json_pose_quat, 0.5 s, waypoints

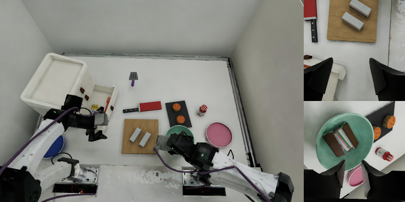R 152 -200 117, 54 17 -82, 84 -13 53, 33. L 190 166 150, 7 -79 -61, -100 -8 0, 77. Camera -89 -42 963, 47 0 -88, 3 -100 2
{"right": {"position": [0.152, -0.200, 0.117], "rotation": [0.127, 0.703, 0.646, 0.269], "gripper": 0.033}, "left": {"position": [0.190, 0.166, 0.150], "rotation": [0.296, 0.661, -0.608, 0.325], "gripper": 0.077}}

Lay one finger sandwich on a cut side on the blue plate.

{"right": {"position": [0.153, -0.199, 0.118], "rotation": [0.128, 0.702, 0.646, 0.271]}, "left": {"position": [0.208, 0.092, 0.119], "rotation": [0.377, 0.498, -0.732, 0.274], "gripper": 0.089}}
